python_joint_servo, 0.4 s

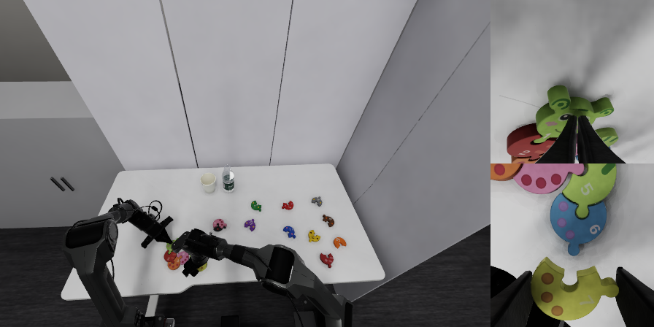R joints 67 130 -105 -3 66 16, 202 126 56, 8 9 -99, 76 -65 0, 61. L joints 13 117 -65 -31 65 -9, 303 269 27, -19 -51 -84, 67 -69 27, 0. Camera -81 -15 880, 69 -4 -72, -5 -100 1
right.servo_j([1.165, 2.268, -1.835, -0.047, 1.155, 0.287])
right.gripper.move(0.061)
left.servo_j([0.226, 2.047, -1.132, -0.541, 1.133, -0.158])
left.gripper.move(0.000)

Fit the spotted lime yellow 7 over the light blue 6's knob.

right.servo_j([1.162, 2.286, -1.820, -0.025, 1.119, 0.260])
right.gripper.move(0.050)
left.servo_j([0.223, 2.050, -1.124, -0.530, 1.119, -0.159])
